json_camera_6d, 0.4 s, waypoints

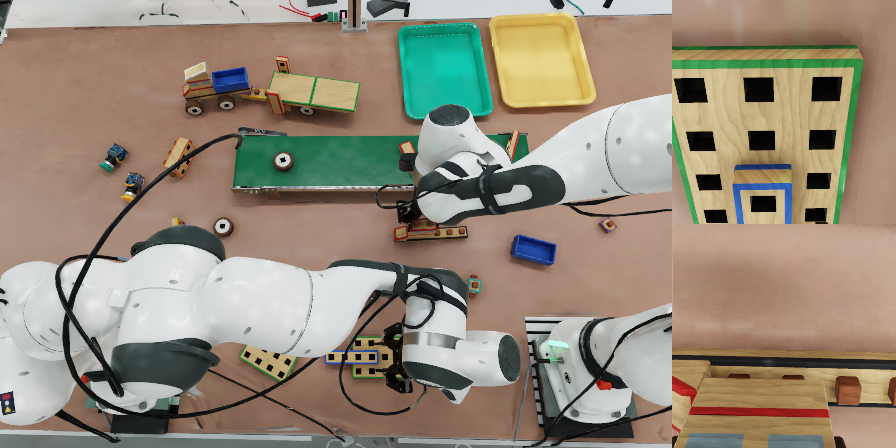R 213 6 982, 5 55 83, 100 -6 -2, 64. L 100 300 900, -47 28 84, 1 95 -31, 53. Camera 1024, -4 -31 -95
{"right": {"position": [0.213, 0.006, 0.982], "rotation": [-0.042, -0.831, 0.554, 0.998, -0.061, -0.016], "gripper": 0.064}, "left": {"position": [0.100, 0.300, 0.900], "rotation": [0.885, 0.141, 0.444, 0.005, 0.950, -0.312], "gripper": 0.053}}

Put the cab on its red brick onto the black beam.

{"right": {"position": [0.214, 0.009, 0.989], "rotation": [-0.044, -0.831, 0.554, 0.998, -0.063, -0.015], "gripper": 0.024}, "left": {"position": [0.100, 0.300, 0.900], "rotation": [0.884, 0.143, 0.445, 0.003, 0.950, -0.312], "gripper": 0.053}}
